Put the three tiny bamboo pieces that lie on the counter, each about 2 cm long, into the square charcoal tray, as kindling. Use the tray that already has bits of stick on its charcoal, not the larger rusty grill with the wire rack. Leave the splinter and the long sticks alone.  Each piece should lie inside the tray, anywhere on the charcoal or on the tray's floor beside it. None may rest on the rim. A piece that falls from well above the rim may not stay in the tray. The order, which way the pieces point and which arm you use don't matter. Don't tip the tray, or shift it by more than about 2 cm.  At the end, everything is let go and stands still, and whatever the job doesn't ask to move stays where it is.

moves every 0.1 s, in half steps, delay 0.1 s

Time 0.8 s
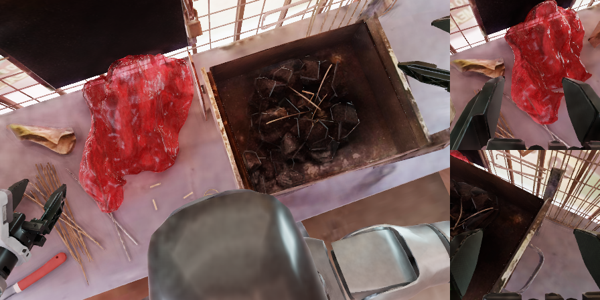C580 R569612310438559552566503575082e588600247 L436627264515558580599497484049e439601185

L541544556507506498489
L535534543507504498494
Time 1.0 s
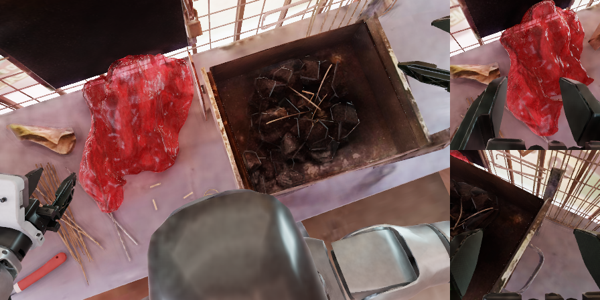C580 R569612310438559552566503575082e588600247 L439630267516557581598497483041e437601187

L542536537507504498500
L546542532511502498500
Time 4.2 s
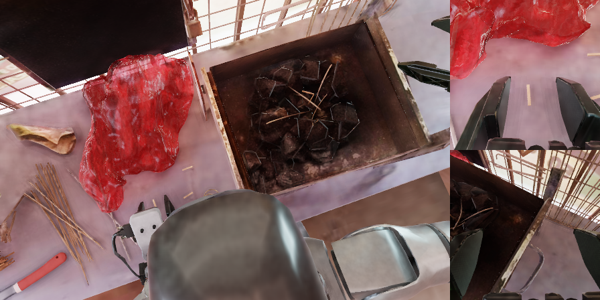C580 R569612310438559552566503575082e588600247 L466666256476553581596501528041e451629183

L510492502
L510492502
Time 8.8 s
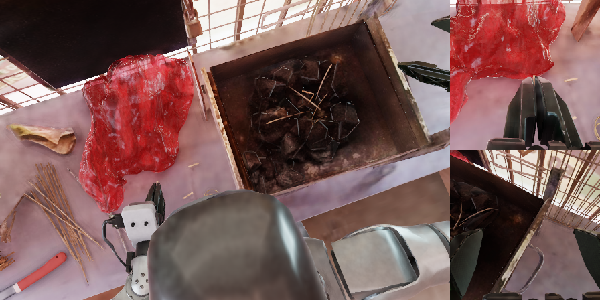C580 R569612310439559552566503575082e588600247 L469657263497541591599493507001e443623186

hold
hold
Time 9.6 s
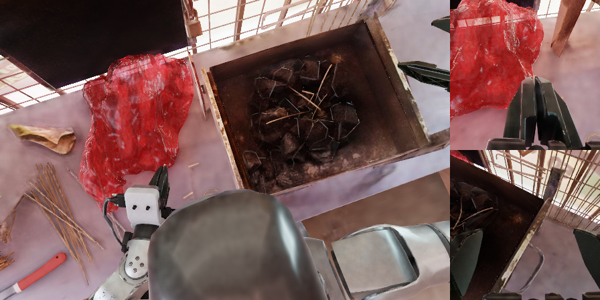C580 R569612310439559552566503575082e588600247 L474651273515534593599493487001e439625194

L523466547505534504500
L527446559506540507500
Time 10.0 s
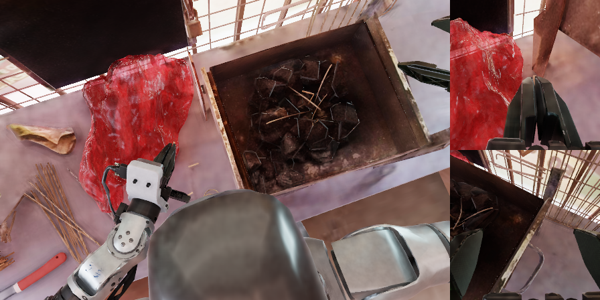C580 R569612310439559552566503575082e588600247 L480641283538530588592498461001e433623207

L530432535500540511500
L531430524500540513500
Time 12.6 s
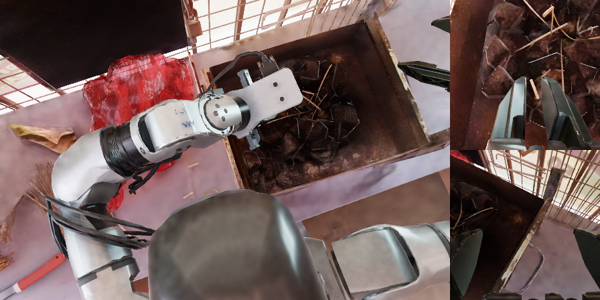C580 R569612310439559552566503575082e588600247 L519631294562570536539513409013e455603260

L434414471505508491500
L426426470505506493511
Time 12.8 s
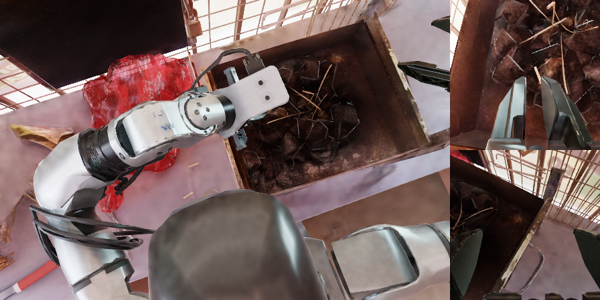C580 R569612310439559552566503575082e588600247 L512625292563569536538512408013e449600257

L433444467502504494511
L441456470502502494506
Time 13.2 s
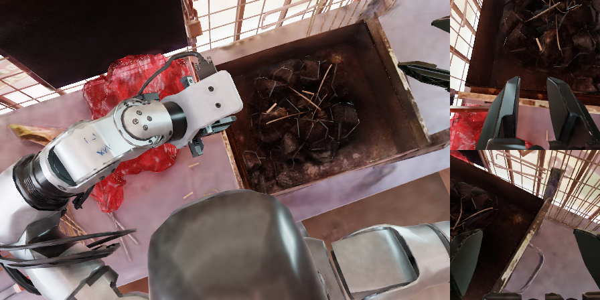C580 R569612310439559552566503575082e588600247 L498622285564569533538508408023e438599246

L447510476500496500500
L456520481502494501500
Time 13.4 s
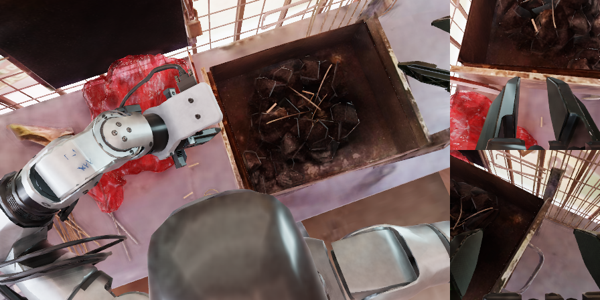C580 R569612310439559552566503575082e588600247 L494624282564570532539506408023e435600243

L462532482502494501500
L466538483501494503500
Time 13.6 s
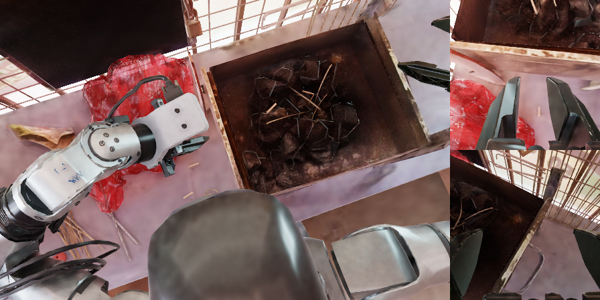C580 R569612310439559552566503575082e588600247 L490629279562572531541504409023e433601238

L470540484503494503500
L472544483503492503500
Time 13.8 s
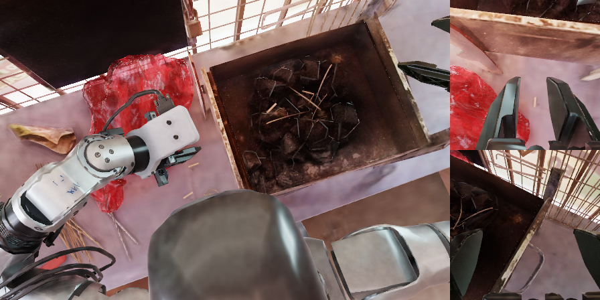C580 R569612310439559552566503575082e588600247 L487634277561573531543502410023e431604233

L472546483501492503500
L477544481502492505500e492520459
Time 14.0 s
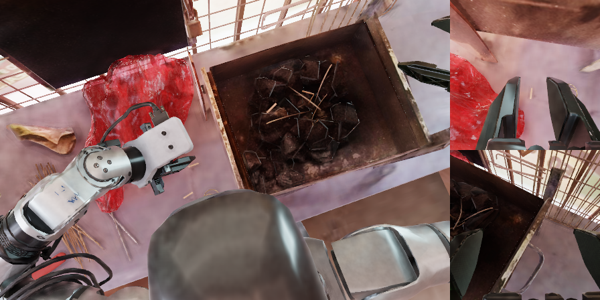C580 R569612310439559552566503575082e588600247 L485640274560574530545500411023e430605229

L478548479502492505500e494520459
L478546479504492506500
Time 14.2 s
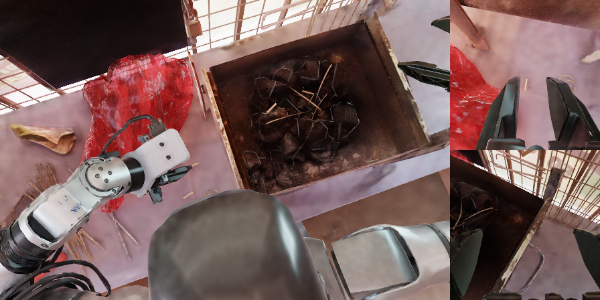C580 R569612310439559552566503575082e588600247 L483646269559576528546497411023e429607225

L475542480505490508500
L479540477504492508500
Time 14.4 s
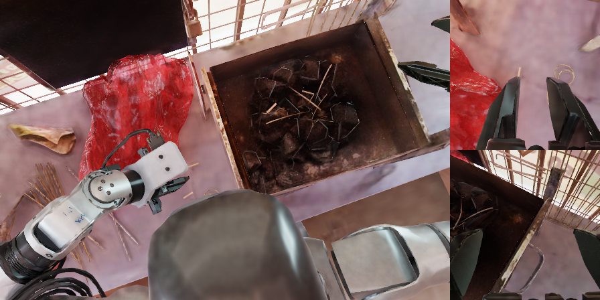C580 R569612310439559552566503575082e588600247 L481651266556577529549497413023e429608221

L481538476502492505500
L486526486505494504500
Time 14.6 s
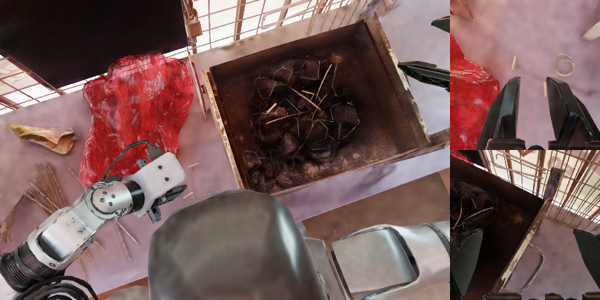C580 R569612310439559552566503575082e588600247 L480656262554579529551496414023e429608217

L489518490505494504500
L488514491504496506500
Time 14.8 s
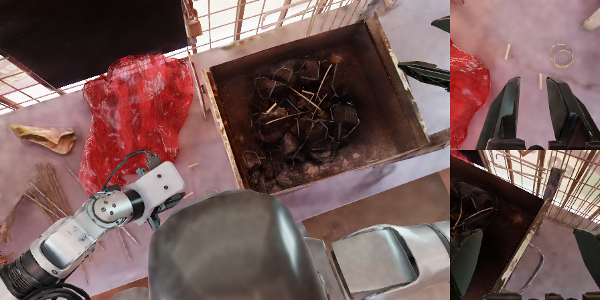C580 R569612310439559552566503575082e588600247 L479658261554579530552497415023e429607215

L487514489502496505500
L490512492504496506500
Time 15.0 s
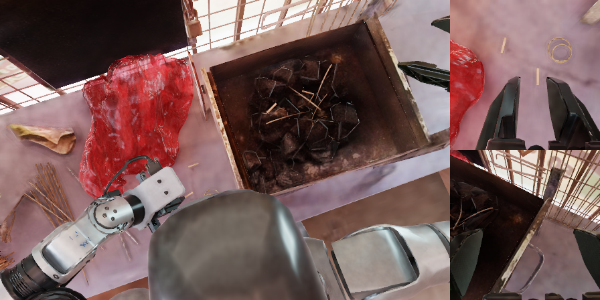C580 R569612310439559552566503575082e588600247 L479660258552580529553496415023e429607213

L491510497503496503500
L492506499503496503500
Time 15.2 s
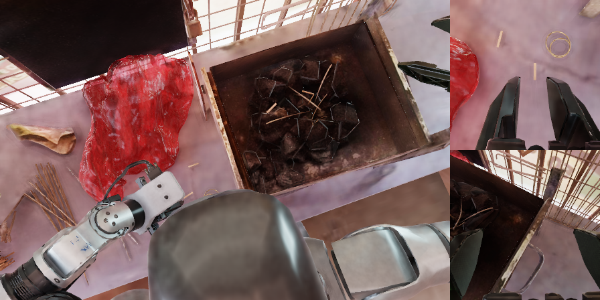C580 R569612310439559552566503575082e588600247 L479661257552580530554496416023e429606212

L490506498503496503500
L490508498502496505500
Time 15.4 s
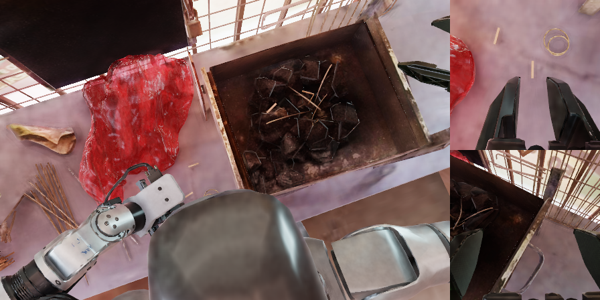C580 R569612310439559552566503575082e588600247 L478662256551581530555496416023e429606212

L491508497503498503500
L492504499
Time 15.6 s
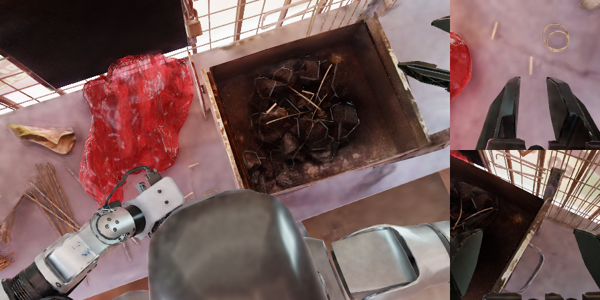C580 R569612310439559552566503575082e588600247 L478663255551581530555496417023e429606211

L492500504
L495496509
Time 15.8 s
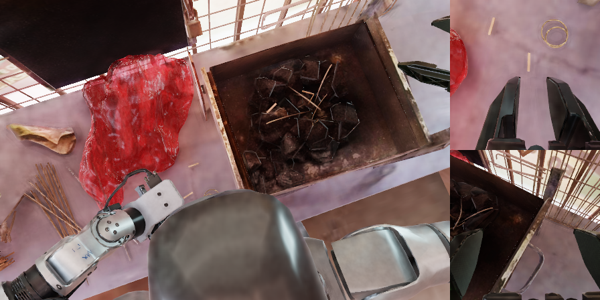C580 R569612310439559552566503575082e588600247 L478663255551581530555497416023e429605211

L495498509
L493498508
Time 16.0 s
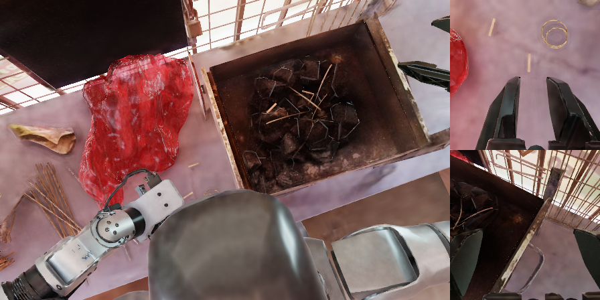C580 R569612310439559552566503575082e588600247 L478663255551581530555497416023e429605211

L493498508
L493498508
L493498508
L493498508
L493498508
L493498508
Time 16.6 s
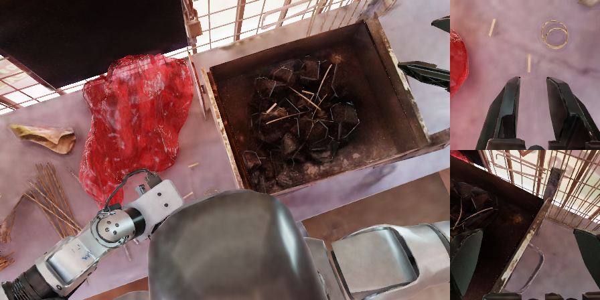C580 R569612310439559552566503575082e588600247 L478663255551581530555497416023e429605211

L493498508
L493498508
L493498508
L493498508
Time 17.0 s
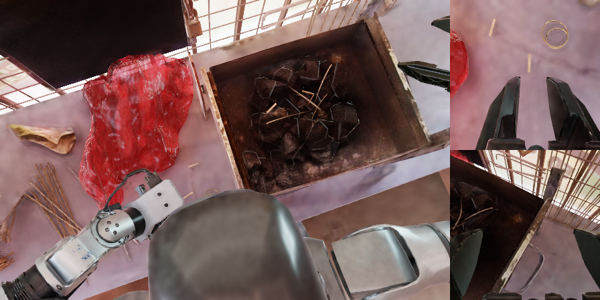C580 R569612310439559552566503575082e588600247 L478663255551581530555497416023e429605211

L496498505
L497498503
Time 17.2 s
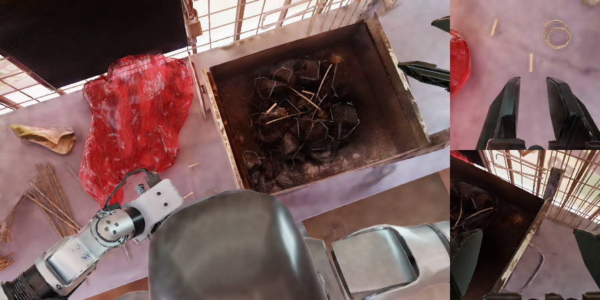C580 R569612310439559552566503575082e588600247 L477663255550581531555498417023e429605211

L497498503
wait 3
L508508507501498503495
L519518513501498503495
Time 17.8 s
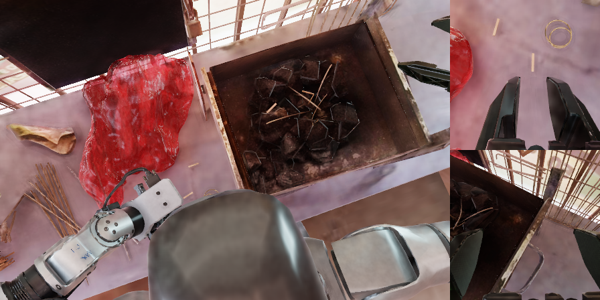C580 R569612310439559552566503575082e588600247 L478663257550581533556499417020e429608212

L524528511
L519534507
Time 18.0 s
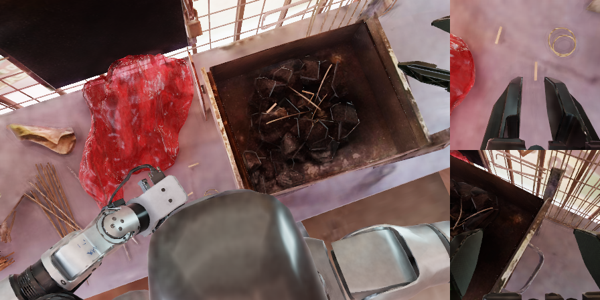C580 R569612310439559552566503575082e588600247 L481665258550580532555499417019e429611214

L508534503
L502532501
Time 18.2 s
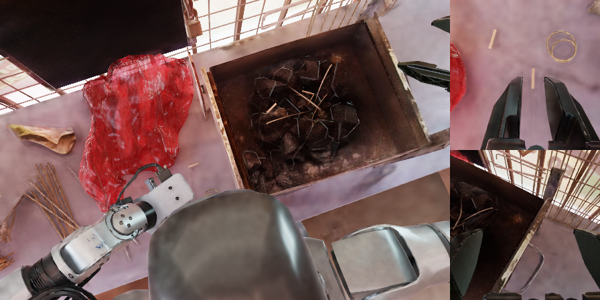C580 R569612310439559552566503575082e588600247 L482668258550581532556499417019e430615215

L498528499
L503526499
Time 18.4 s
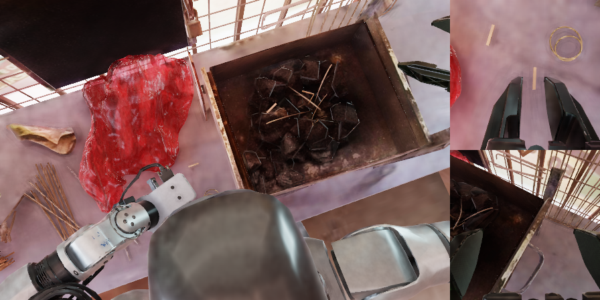C580 R569612310439559552566503575082e588600247 L481670259549581533556500417019e430617215

L504516500501502498491
L502512494498502499491
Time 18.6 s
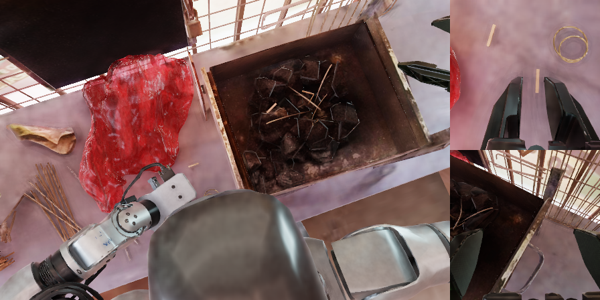C580 R569612310439559552566503575082e588600247 L482670259550580533555500417015e430617215

L496512492
L495510492
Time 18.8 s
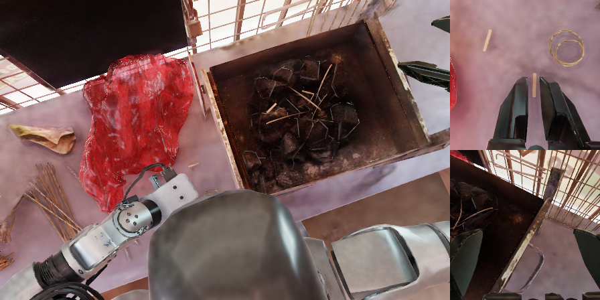C580 R569612310439559552566503575082e588600247 L483670259551579533554500416010e430618215

L495510492495498502500
L495510492494498504500
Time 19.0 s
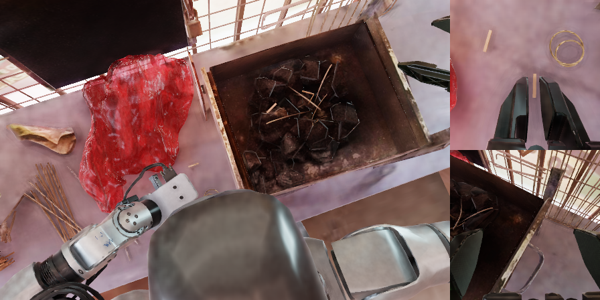C580 R569612310439559552566503575082e588600247 L483670259551579533554500416010e430618215

L495510492494498504490
L494510493497498503490
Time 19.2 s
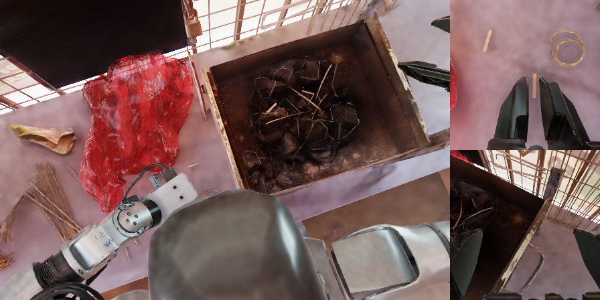C580 R569612310439559552566503575082e588600247 L483670259551579533555499416001e430618215

L491510495
L491510495
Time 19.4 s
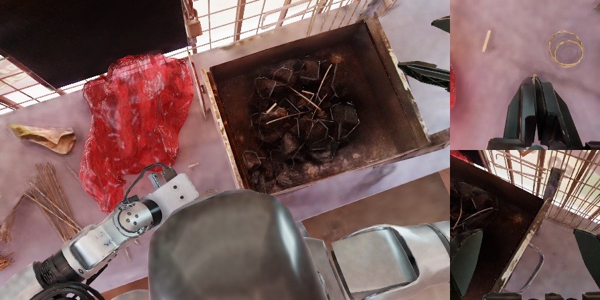C580 R569612310439559552566503575082e588600247 L483670259552579533555499416001e430618215

L494510493496498505500
L492492493494498504500
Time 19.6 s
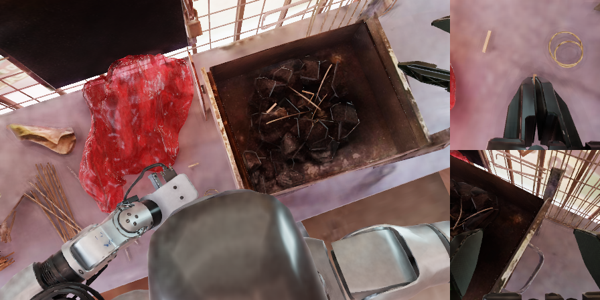C580 R569612310439559552566503575082e588600247 L483670259552579533555499416001e430618215

L492472493494498504500
L497444501496502500500
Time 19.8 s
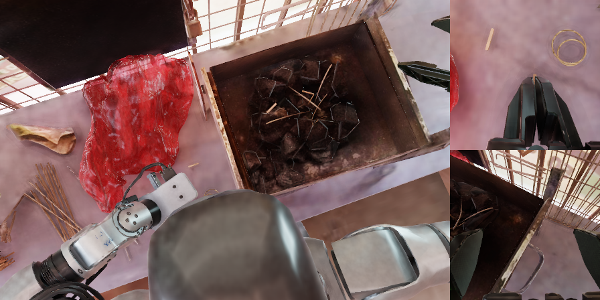C580 R569612310439559552566503575082e588600247 L481668259548582532556500417001e430615216

L510420514500506494500
L514426526501508492500
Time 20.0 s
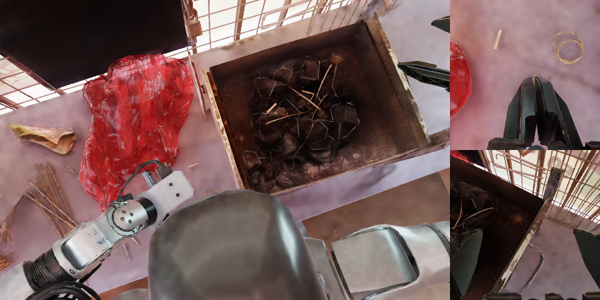C580 R569612310439559552566503575082e588600247 L481661262550580533555501416001e429612218

L515436533501510492500
L511464523500506494500
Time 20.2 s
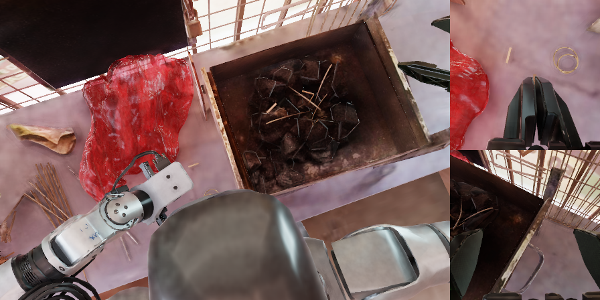C580 R569612310439559552566503575082e588600247 L482656264552579532552500415001e429611220

L504486508
hold
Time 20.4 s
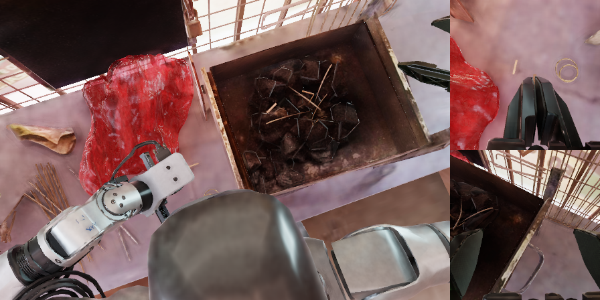C580 R569612310439559552566503575082e588600247 L483655265553579531551500414001e429611221

hold
hold
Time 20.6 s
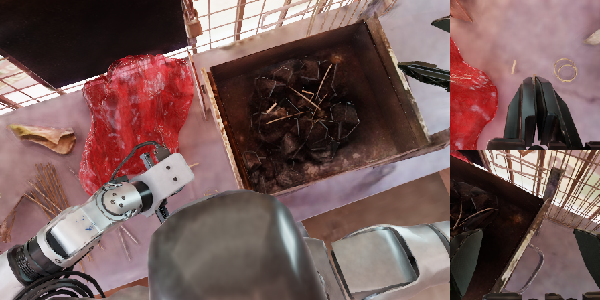C580 R569612310439559552566503575082e588600247 L483655265553579531552499414001e429611222

L505484510501504498500
L508468520503506497500
L515436535507510494500
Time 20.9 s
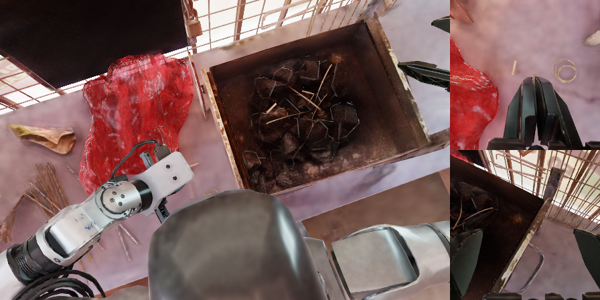C580 R569612310439559552566503575082e588600247 L483652267554578531550500413001e429610223

L521416542506512489500
L526402544506514489500
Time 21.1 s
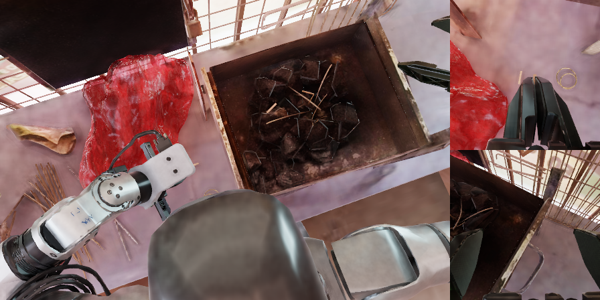C580 R569612310439559552566503575082e588600247 L485645271557576531546502411001e430609227

L526402539506514489500
L532402535508514490500
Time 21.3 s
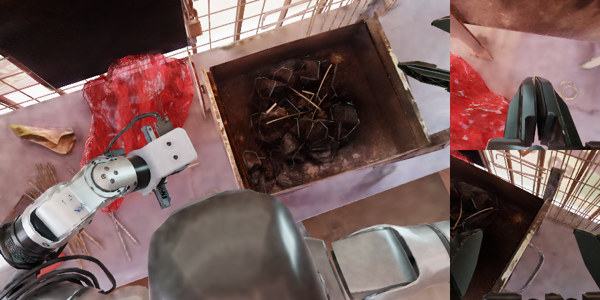C580 R569612310439559552566503575082e588600247 L488636275561573530541504409001e431606233

L536404535508514490500
L554414539507514492500
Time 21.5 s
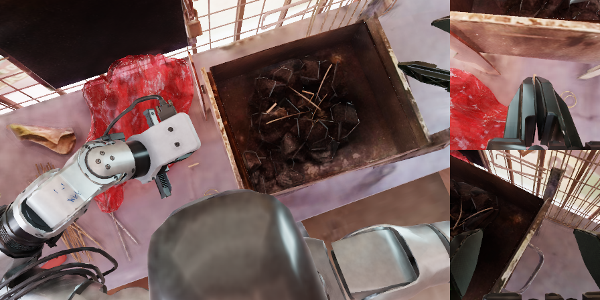C580 R569612310439559552566503575082e588600247 L492625279565570530536507407001e434602240

L565426543506514496500
L570466541500512500500
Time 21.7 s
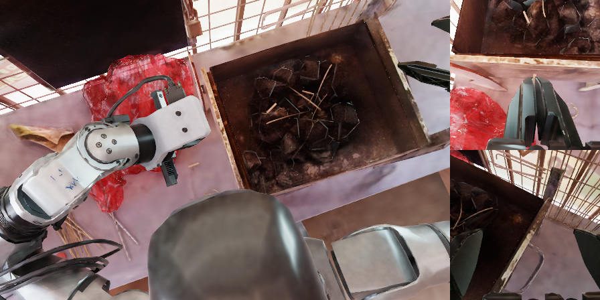C580 R569612310439559552566503575082e588600247 L499619282568568527530507405001e438599247

L565494543499508504500
L558510540500504504500
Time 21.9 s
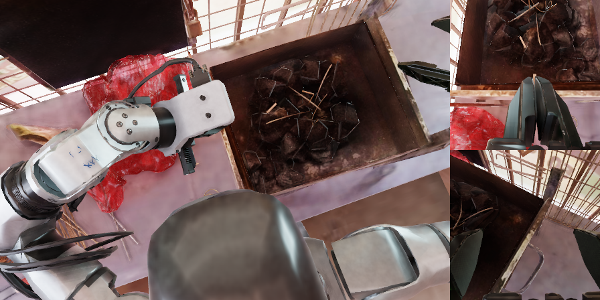C580 R569612310439559552566503575082e588600247 L504619284568569523527506404001e442598251

L555520542504502506500
L557528542504502506500
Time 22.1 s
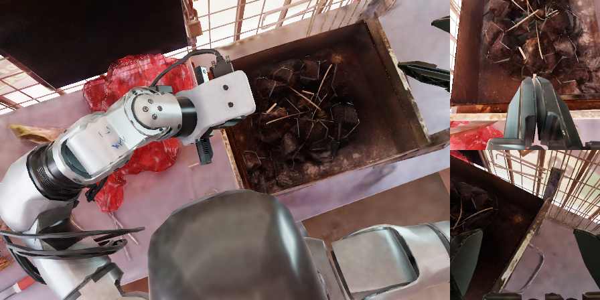C580 R569612310439559552566503575082e588600247 L509621286568570522525506403001e447598255

L556528540506502507500
L547530539506500507500
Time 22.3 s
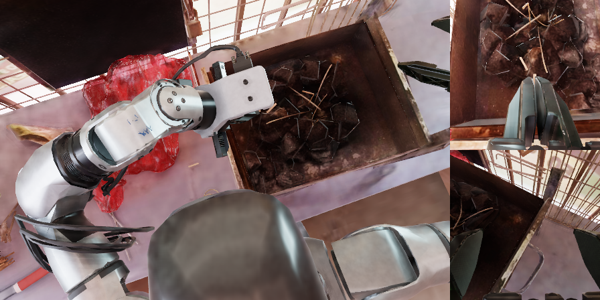C580 R569612310439559552566503575082e588600247 L515624289567571521523506403001e451599258

L544534536506498507500
L538528531506498507500
